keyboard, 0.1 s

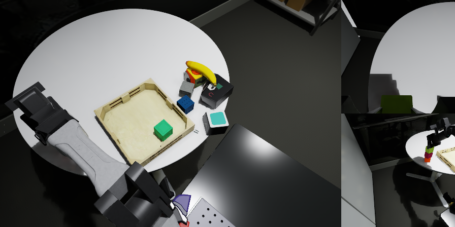R -358 619 316, -57 66 48, 65 1 76, 42. Camera 767, 1 86 51, 100 -1 0

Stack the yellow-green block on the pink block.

> f4 s1 x4
